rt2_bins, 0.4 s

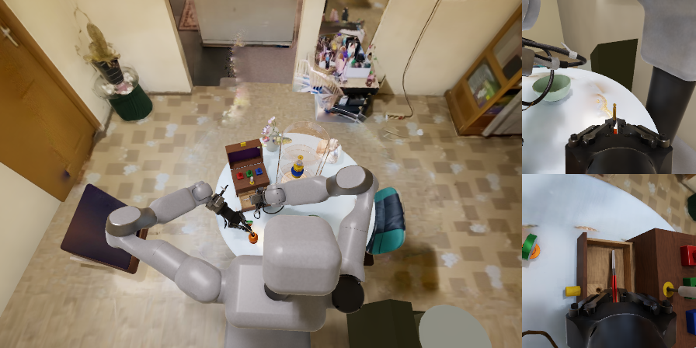R 476 94 37, 34 32 -88, 85 29 43, 8. L 263 94 117, -44 -77 -46, -87 49 1, 4. Camera -93 43 1331, 48 2 -88, 5 -100 0

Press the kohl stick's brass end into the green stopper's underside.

0 128 128 125 128 128 128 248 128 128 128 128 128 128 255
